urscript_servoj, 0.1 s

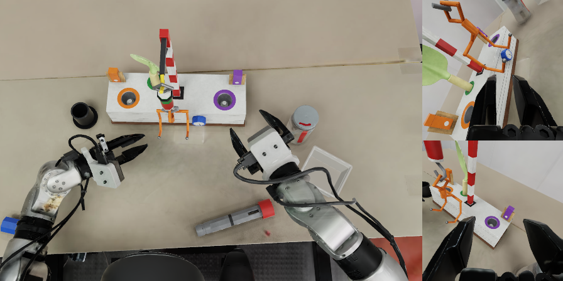R joints -20 -72 3 -39 72 35 -11, 325 -115 214, 84 46 -28, 52 -83 20, 56. L joints -25 47 -19 18 -6 -38 -41, 324 90 101, 48 -85 -21, -69 -22 -69, 19. Camera 79 -54 924, 29 0 -96, 1 -100 0
servoj([-0.3557, -1.2499, 0.0468, -0.6869, 1.2563, 0.6150, -0.1942]) # right
rq_move(89) # right
servoj([-0.4331, 0.8176, -0.3304, 0.3139, -0.1065, -0.6596, -0.7200]) # left
rq_move(200) # left

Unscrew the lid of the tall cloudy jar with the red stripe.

servoj([-0.3290, -1.1927, 0.0480, -0.7772, 1.3337, 0.6584, -0.5193]) # right
rq_move(75) # right
rq_move(196) # left
